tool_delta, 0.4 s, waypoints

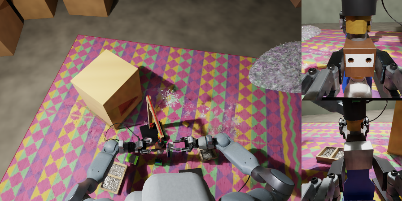R 103 1191 328, -97 22 -2, -2 1 100, 38. L 22 1196 326, 100 0 2, 2 0 -100, 34. Camera 1476, -2 88 48, 100 2 0

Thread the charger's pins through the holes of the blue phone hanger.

R502500498500500500462 L499500500500500500467
